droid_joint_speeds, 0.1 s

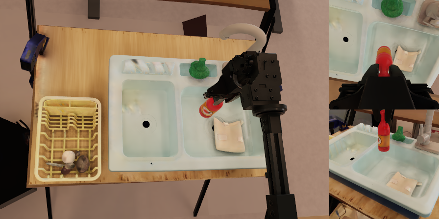R joints -2 4 -8 0 93 -12, 323 -10 197, -2 0 -100, 16 -99 -1, 15. Camera 136 258 780, 26 -24 -93, -9 -97 22

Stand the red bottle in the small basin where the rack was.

[0.44, -0.20, 0.29, 0.04, -0.07, -0.21, 1.00]
